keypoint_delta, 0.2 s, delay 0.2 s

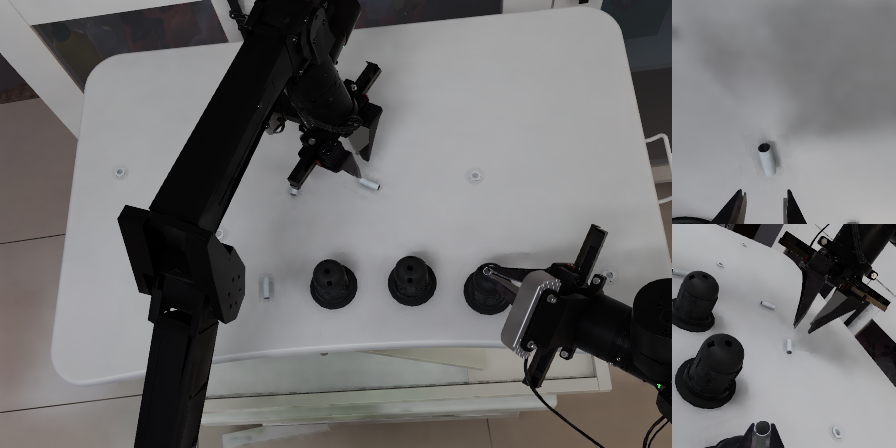R 63 765 277, -79 23 57, 42 -48 77, 7. L -83 803 440, 20 97 -11, 56 -2 83, 22. Camera 849, -12 90 41, 99 13 0

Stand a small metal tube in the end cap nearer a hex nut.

R500508499505497507499504496 L500500500497500496502500504
